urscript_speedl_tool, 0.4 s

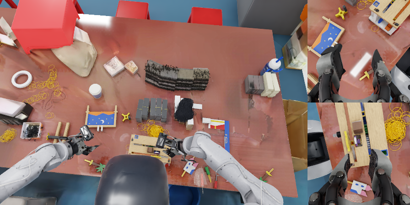R 75 1208 331, -59 79 15, 30 4 95, 35. L -285 1169 352, 58 66 48, 56 10 -82, 50. Camera 1396, 1 90 44, 100 -1 0

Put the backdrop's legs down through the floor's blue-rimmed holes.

speedl(in_tool([-0.066, 0.005, -0.133, -0.13, 0.28, 0.37]), a=5) # right
rq_move(181) # right
speedl(in_tool([-0.015, -0.020, 0.024, -0.08, -0.14, 0.44]), a=5) # left
rq_move(148) # left
